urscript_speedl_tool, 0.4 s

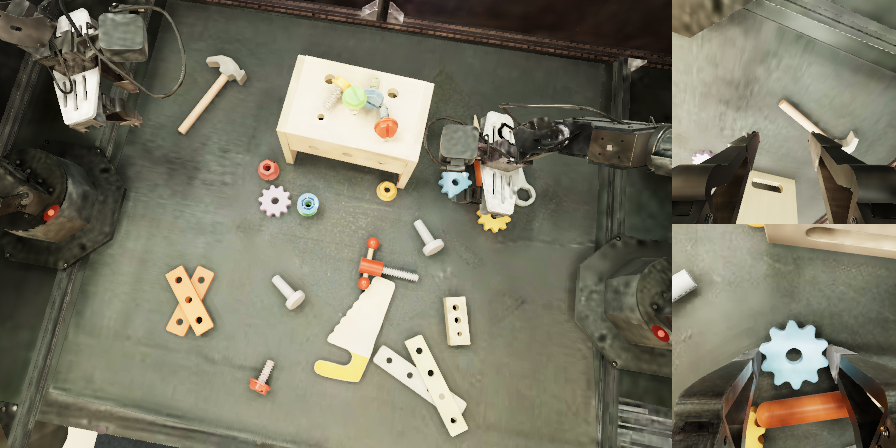R 200 682 224, -39 92 3, 8 0 100, 52. L -299 579 312, 30 95 6, -18 0 98, 42. Camera 695, 0 98 22, 100 0 0

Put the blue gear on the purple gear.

speedl(in_tool([0.079, -0.041, -0.095, -0.07, 0.07, 0.07]), a=5) # right
rq_move(205) # right
speedl(in_tool([0.000, 0.000, 0.000, 0.00, 0.00, 0.00]), a=5) # left
rq_move(61) # left
